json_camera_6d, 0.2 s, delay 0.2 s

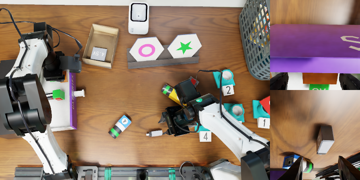R 105 139 842, -50 41 76, 27 91 -32, 39. L -299 -66 907, -1 32 95, 10 94 -32, 59. Camera 900, 2 -33 -94
{"right": {"position": [0.105, 0.139, 0.842], "rotation": [0.825, -0.053, 0.563, 0.273, 0.909, -0.316], "gripper": 0.039}, "left": {"position": [-0.299, -0.066, 0.907], "rotation": [0.995, -0.093, 0.038, 0.100, 0.941, -0.322], "gripper": 0.059}}

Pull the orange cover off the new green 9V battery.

{"right": {"position": [0.105, 0.138, 0.842], "rotation": [0.824, -0.053, 0.563, 0.274, 0.909, -0.315], "gripper": 0.040}, "left": {"position": [-0.294, -0.054, 0.924], "rotation": [0.995, -0.101, 0.015, 0.100, 0.932, -0.349], "gripper": 0.060}}
